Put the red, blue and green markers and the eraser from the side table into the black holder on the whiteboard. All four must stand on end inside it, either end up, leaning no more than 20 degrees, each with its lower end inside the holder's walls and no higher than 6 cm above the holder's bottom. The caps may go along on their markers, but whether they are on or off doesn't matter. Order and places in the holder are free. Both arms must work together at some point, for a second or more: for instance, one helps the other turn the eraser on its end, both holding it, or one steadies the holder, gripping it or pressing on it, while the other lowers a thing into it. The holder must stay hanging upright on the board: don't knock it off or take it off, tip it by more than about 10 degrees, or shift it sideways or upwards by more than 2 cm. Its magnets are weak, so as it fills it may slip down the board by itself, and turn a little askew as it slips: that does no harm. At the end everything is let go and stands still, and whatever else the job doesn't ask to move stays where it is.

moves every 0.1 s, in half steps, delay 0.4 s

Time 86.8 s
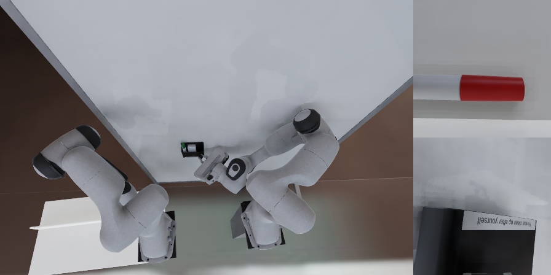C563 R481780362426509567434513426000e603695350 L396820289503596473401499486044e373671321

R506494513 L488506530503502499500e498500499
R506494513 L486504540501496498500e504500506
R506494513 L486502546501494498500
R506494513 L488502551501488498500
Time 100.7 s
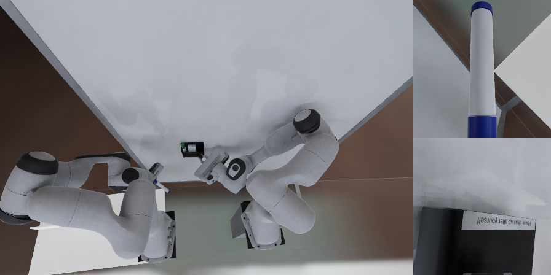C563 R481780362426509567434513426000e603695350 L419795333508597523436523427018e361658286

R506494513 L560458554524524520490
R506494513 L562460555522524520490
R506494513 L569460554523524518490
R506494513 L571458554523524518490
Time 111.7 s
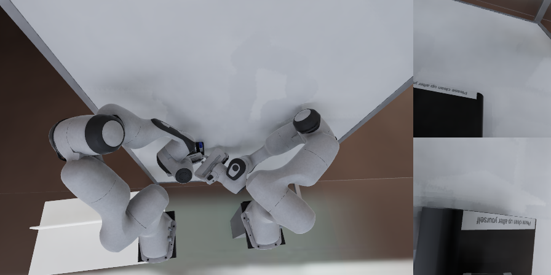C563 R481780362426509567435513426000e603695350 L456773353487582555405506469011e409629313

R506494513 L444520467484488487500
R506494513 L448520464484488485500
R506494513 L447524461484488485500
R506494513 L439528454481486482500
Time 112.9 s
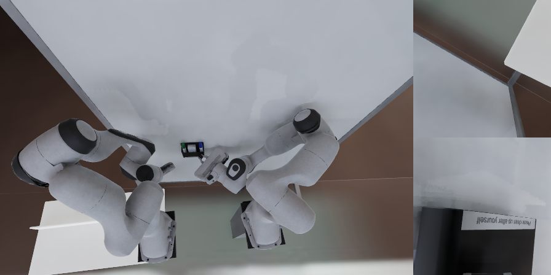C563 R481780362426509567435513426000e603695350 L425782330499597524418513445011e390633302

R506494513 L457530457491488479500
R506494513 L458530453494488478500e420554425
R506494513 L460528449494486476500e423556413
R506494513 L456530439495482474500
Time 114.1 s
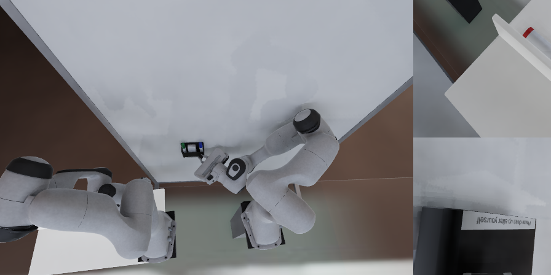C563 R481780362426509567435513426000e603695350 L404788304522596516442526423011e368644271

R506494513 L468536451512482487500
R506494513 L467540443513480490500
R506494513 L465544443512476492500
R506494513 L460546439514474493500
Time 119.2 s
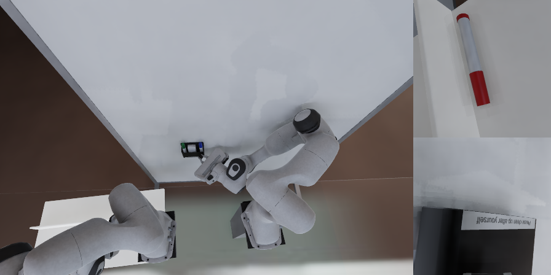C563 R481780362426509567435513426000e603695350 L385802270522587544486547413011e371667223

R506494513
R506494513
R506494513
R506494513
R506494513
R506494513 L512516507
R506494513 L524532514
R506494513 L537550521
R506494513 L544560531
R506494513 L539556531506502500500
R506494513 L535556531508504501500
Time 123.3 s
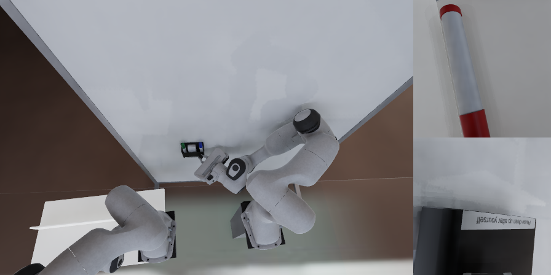C563 R481780362426509567435513426000e603695350 L394818278520587545487548413011e376685211

R506494513 L476502458485504500500
R506494513 L488502444480502501500
R506494513 L491500432476500501500
R506494513 L494500424474500500500
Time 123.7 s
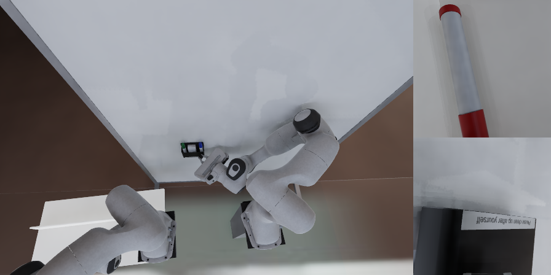C563 R481780362426509567435513426000e603695350 L389818277520586547487549414011e374685213

R506494513 L496496425476500501500
R506494513 L496492434478502502500
R506494513 L499488444480502503500
R506494513 L500488446480502501500
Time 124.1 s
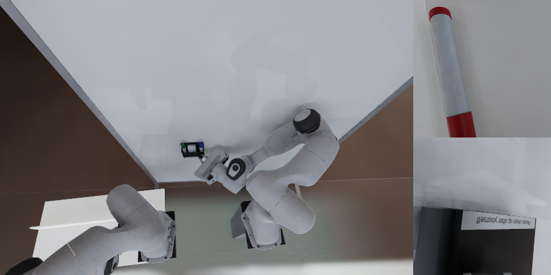C563 R481780362426509567435513426000e603695350 L389819271520589542487544411011e373683214

R506494513 L502486447480502501500
R506494513 L504486452482502501500
R506494513 L504486458485504500500
R506494513 L504486463485504500500
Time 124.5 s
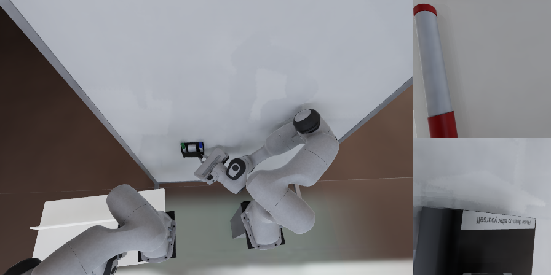C563 R481780362426509567435513426000e603695350 L388820266519591537487540409010e374681214

R506494513 L505486467487504499500
R506494513 L505472472487504499500
R506494513 L504456474487504499500
R506494513 L503444475487496501500
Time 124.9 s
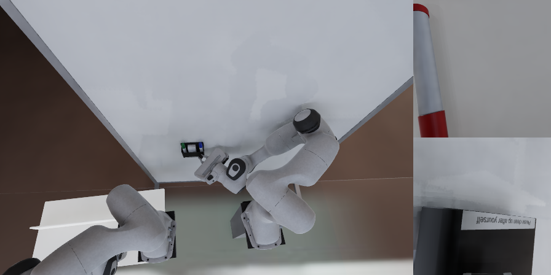C563 R481780362426509567435513426000e603695350 L388820264518592535487538408009e374680214

R506494513 L505432483488490502500
R506494513 L504432489487474501500
R506494513 L505438493485460500500
R506494513 L503444497483450500540
R506494513 L504448500482446497540
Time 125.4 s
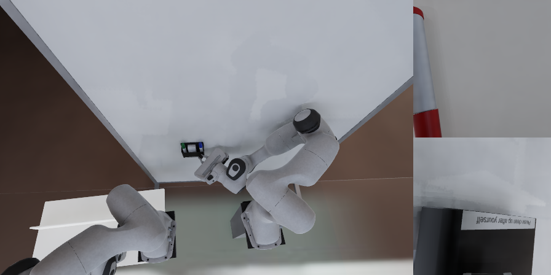C563 R481780362426509567435513426000e603695350 L387819262518593533487536408009e376678213

R506494513 L503450503481444493540
R506494513 L502452505478444489531
R506494513 L497452507477446487520
R506494513 L494450509476448486506
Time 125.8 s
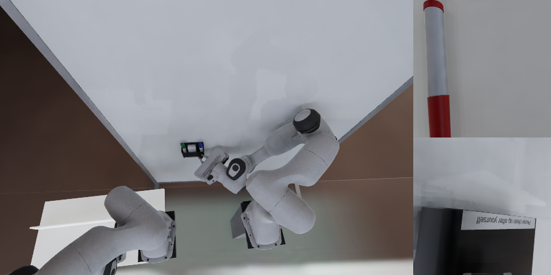C563 R481780362426509567435513426000e603695350 L386815262511595531506530405045e382673209

R506494513 L493450508476450486500
R506494513 L493450508474450485500
R506494513 L493452506476448484500
R506494513 L496452505479448483500
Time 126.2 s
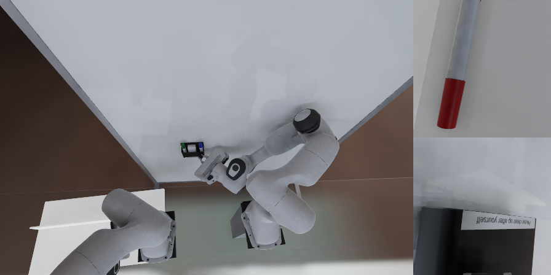C563 R481780362426509567435513426000e603695350 L384812263508596526534522408076e389670205

R506494513 L497454503483450484500
R506494513 L499456502484454485500
R506494513 L502460501487462488500e495446533
R506494513 L504462501491464490500
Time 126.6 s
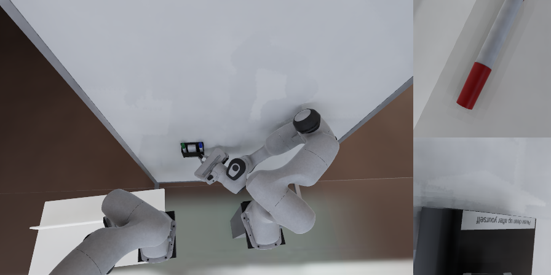C563 R481780362426509567435513426000e603695350 L381810265511597520557511419076e389666206

R506494513 L503462503494464489500
R506494513 L502464505495472491500
R506494513 L502464505499476493500
R506494513 L502464505500478494500
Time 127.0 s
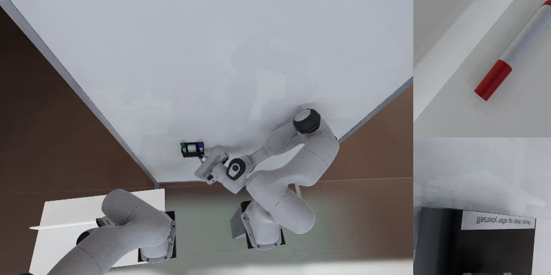C563 R481780362426509567435513426000e603695350 L379808265513597519573504432076e389664208

R506494513 L505466504500484496500
R506494513 L510468502497490497500
R506494513 L513470499494494498500
R506494513 L515470500494496498500
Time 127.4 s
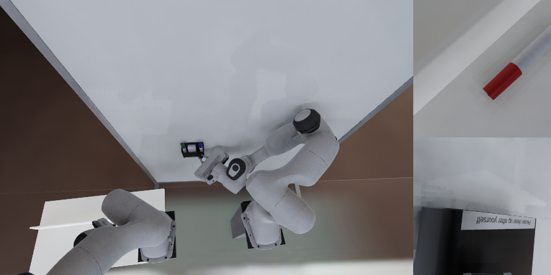C563 R481780362426509567435513426000e603695350 L377807266514596523582502442076e389663208

R506494513 L515470500494496498500
R506494513 L515470500494496498500
R506494513 L512474496494498500500
R506494513 L506480491
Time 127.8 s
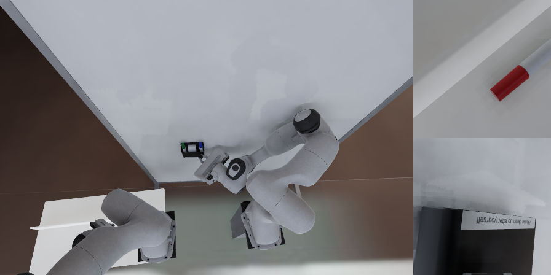C563 R481780362426509567435513426000e603695350 L376806266514596524583502445076e389662208

R506494513 L500488489
R506494513 L497494492
R506494513 L495500496
R506494513 L498506499
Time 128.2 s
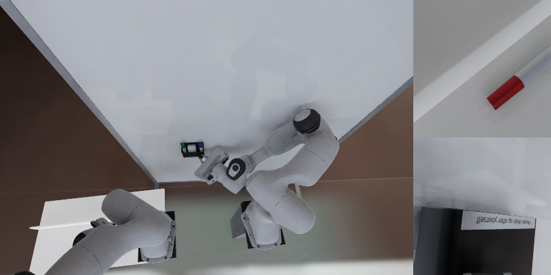C563 R481780362426509567435513426000e603695350 L379804267515596523585500447076e389660209

R506494513 L500508500
R506494513 L500508500
R506494513 L499508502
R506494513 L497506503
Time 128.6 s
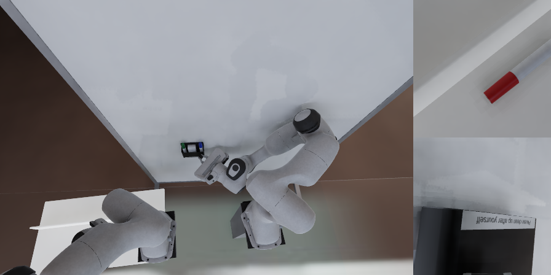C563 R481780362426509567435513426000e603695350 L378802266514597521584499446076e389657211

R506494513 L497506503
R506494513 L497506503
R506494513 L497506503
R506494513 L497506503
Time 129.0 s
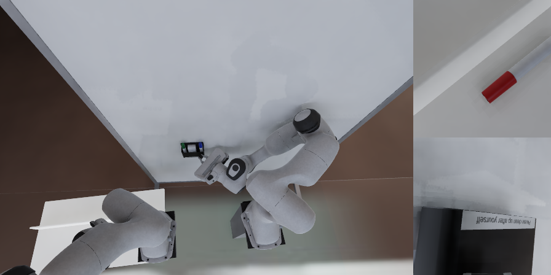C563 R481780362426509567435513426000e603695350 L378802266514597521584499446076e389657211

R506494513 L497506503
R506494513 L497506501
R506494513 L497504501
R506494513
R506494513
R506494513
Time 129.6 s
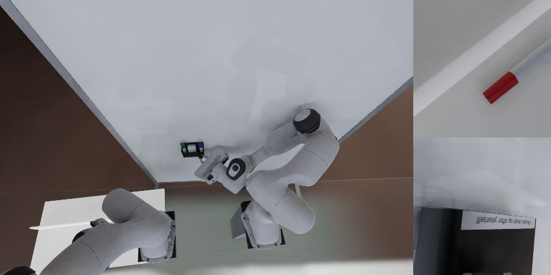C563 R481780362426509567435513426000e603695350 L378803266514597521584500446076e389657211

R506494513
R504494512
R506494513
R506494513
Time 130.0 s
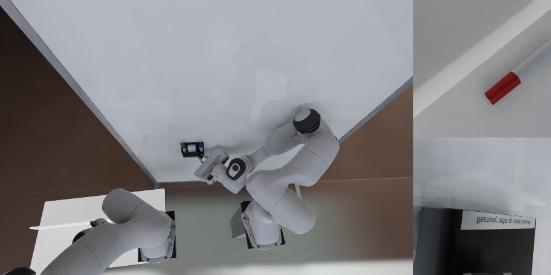C563 R481780362426509567435513426000e603695350 L378803266514597522584500446076e389658211

R506494513
R506494513
R506494513
R506494513 L501502503500494500500
R506494513 L501506507500488500500
R504494512 L502510512501480498500
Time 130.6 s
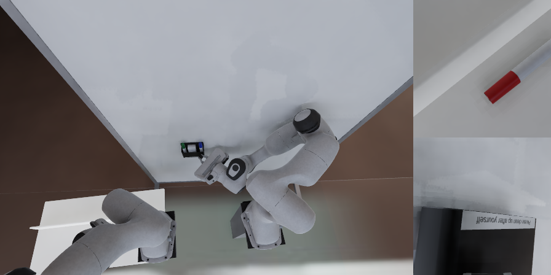C563 R481780362426509567435513426000e603695350 L378803266514597522584500446076e389658210

R506494513 L503516514501476498500
R506494513 L501524518501470498500
R506494513 L501530520501466498500e507548471
R506494513 L497534523501462498500e506556470
R506494513 L497538525499460497500
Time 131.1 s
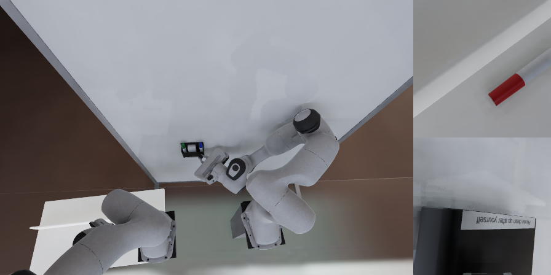C563 R481780362426509567435513426000e603695350 L378803267512597523588501453076e391660208

R506494513 L494538526499460497500
R504494512 L495538528501458498500e513566468
R506494513 L498538525503458499500e511564472
R506494513 L499540523501460498500
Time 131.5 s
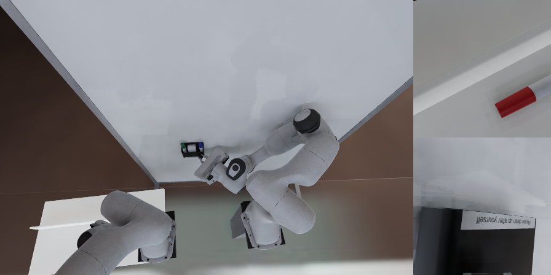C563 R481780362426509567435513426000e603695350 L378806270507597525595501469076e394665204

R504494512 L497538523499466497500
R506494513 L496536522501468498500e499554487
R506494513 L498536521501472498500e490548494
R506494513 L499538519501476498500
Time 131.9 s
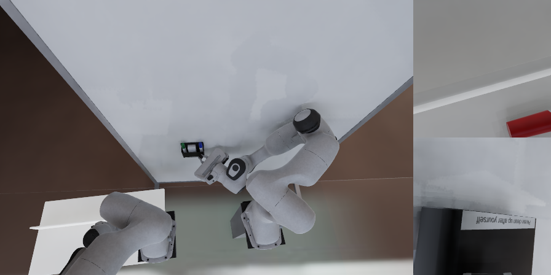C563 R481780362426509567435513426000e603695350 L378810273502597526599501490076e396673200

R506494513 L500542517499482497500
R504494512 L501546518499486497500e468544509
R506494513 L502542516499492497500e462536515
R506494513 L504538512
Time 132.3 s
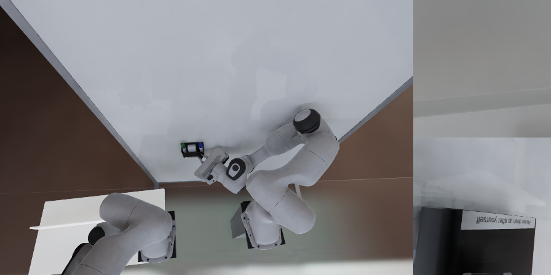C563 R481780362426509567435513426000e603695350 L377814276498596527600501506076e397680198

R506494513 L506530507
R506494513 L507522503
R504494512 L508518501
R506494513 L511514500
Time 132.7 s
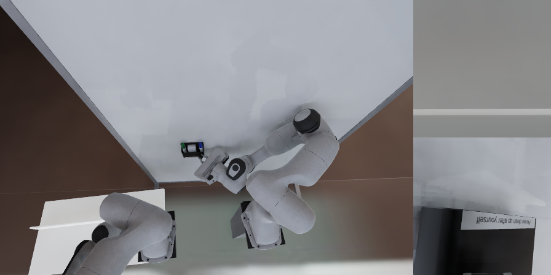C563 R481780362426509567435513426000e603695350 L376818278495596527599501512076e396684197

R504494512 L510512496
R506494513 L506508491
R504494512 L502504484e480488513
R504494512 L501500477e484482513
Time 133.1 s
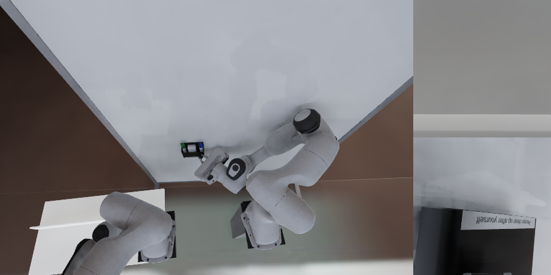C563 R481780362426509567435513426000e603695350 L377820278496596527599501512076e393686198

R504494512 L503498467
R504494512 L502494458
R504494512 L503490449500504500500
R506494513 L505490439
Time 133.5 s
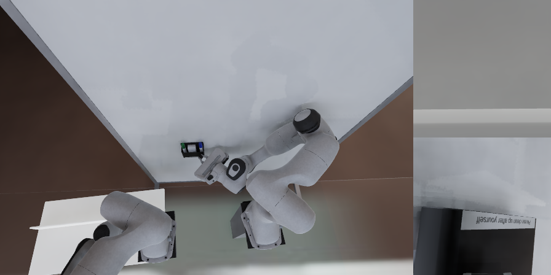C563 R481780362426509567435513426000e603695350 L377821277497597526599500511076e392686199

R506494513 L509490435496506500500
R504494512 L513490436496508500500
R506494513 L515490441496510500500
R504494512 L516490448496510500500
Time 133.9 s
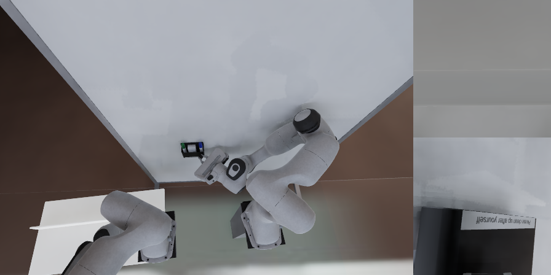C563 R481780362426509567435513426000e603695350 L378822273497596528599499511076e391685200

R504494512 L513490458497510501500
R504494512 L512490464497510501500
R506494513 L509490473497508501500
R506494513 L506490479497506501500
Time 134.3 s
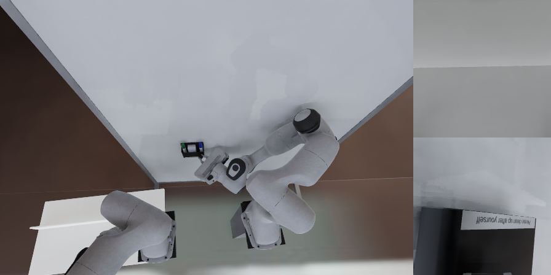C563 R481780362426509567435513426000e603695350 L380822267498596527600499510076e392683199

R504494512 L505490483497506501500
R504494512 L503490482
R506494513 L502474486
R506494513 L501460487
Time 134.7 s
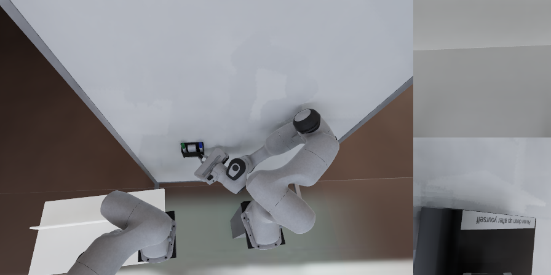C563 R481780362426509567435513426000e603695350 L381822265498596527600500508076e392682199

R504494512 L502448490500512500500
R504494512 L504438495503518499500
R506494513 L508442497505530498500
R506494513 L508450497504540495500
R506494513 L508460497504548495469
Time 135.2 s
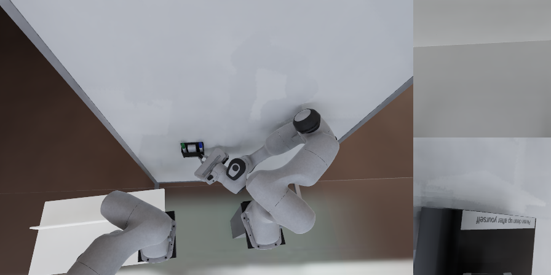C563 R481780362426509567435513426000e603695350 L380821263498596527600500506076e392679200

R506494513 L504470495504552495469
R504494512 L500476494506554496483
R506494513 L497482492508554497505
R506494513 L500486489510554497506
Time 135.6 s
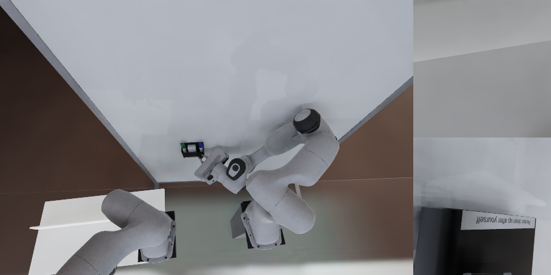C563 R481780362426509567435513426000e603695350 L382815263503595530599500489062e386674206

R504494512 L501488487510554497500
R506494513 L507488481510554497500
R506494513 L511490478510554497500
R504494512 L514494476510548497500
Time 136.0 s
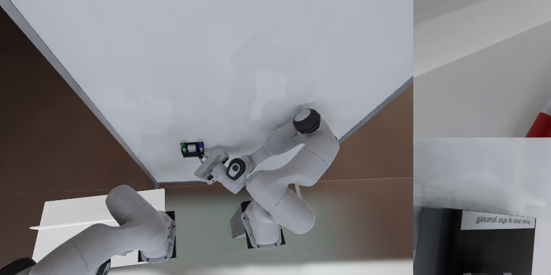C563 R481780362426509567435513426000e603695350 L383813262514594531593498462045e374671217

R504494512 L516496476507540499500
R504494512 L517500479507532499500e479506530
R506494513 L514500486505522498500e485506522
R504494512 L515502489505514498500
